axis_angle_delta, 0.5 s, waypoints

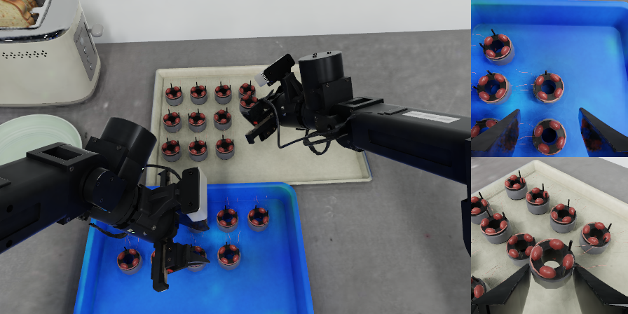R 576 -54 55, 61 57 -55, 67 -74 -2, 34. L 313 46 67, -3 -61 -80, -100 2 3, 48. Camera 74 14 604, 58 -4 -81, -7 -100 0

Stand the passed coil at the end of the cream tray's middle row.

right position: 0.4 -0.2 -0.2; rotation: -0.68 -0.27 -0.68 1.5; gripper: 2.0
left position: 0.1 -0.1 0.0; rotation: -0.01 -0.99 0.15 0.4; gripper: 4.8
